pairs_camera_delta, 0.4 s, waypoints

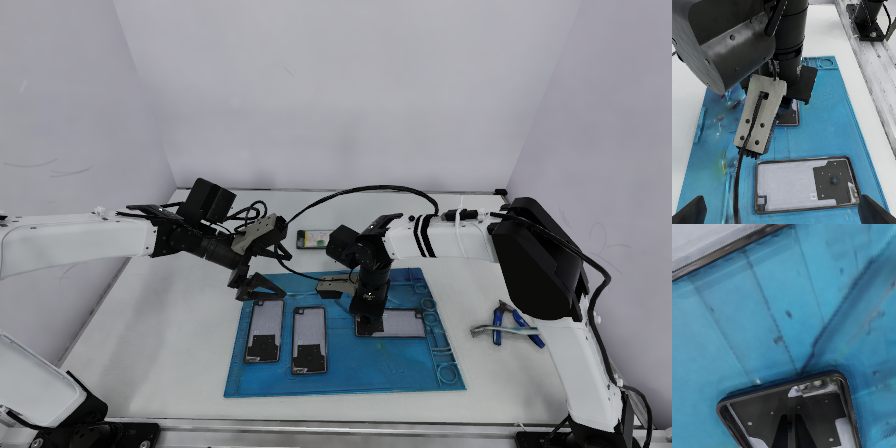R 69 209 733, -3 76 64, 32 -60 73, 5. L -102 96 636, 84 42 34, -1 64 -77, 92. Camera 656, 1 -76 -65

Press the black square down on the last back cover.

R: position x=-3 y=-22 z=-15 rotation rx=-0.4 ry=+0.6 rz=-0.9 grip=-1 | L: position x=+0 y=+0 z=+0 rotation rx=+0.1 ry=+0.0 rz=+0.0 grip=+1
